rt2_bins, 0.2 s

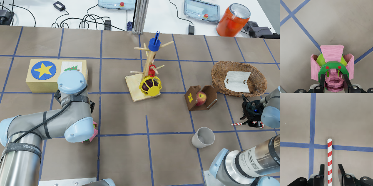R 353 -516 51, 0 0 -100, 100 7 0, 25. L 319 299 154, -1 -1 -100, 79 -61 0, 31. Camera 1 199 954, 49 -16 -86, -8 -99 14

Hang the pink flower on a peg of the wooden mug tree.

0 128 128 128 128 128 128 180 128 128 137 128 128 128 252
